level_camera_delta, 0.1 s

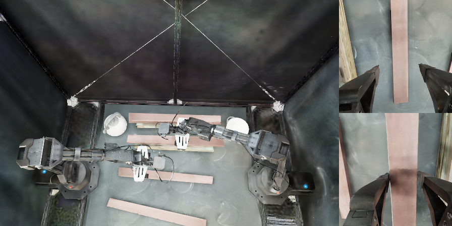R 37 1140 366, -24 97 0, 4 1 100, 42. L -103 1126 225, 26 97 -2, -7 0 -100, 62. Camera 1251, 0 91 41, 100 0 0

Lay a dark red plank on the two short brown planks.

R497499501500499501487 L528522493500502500501
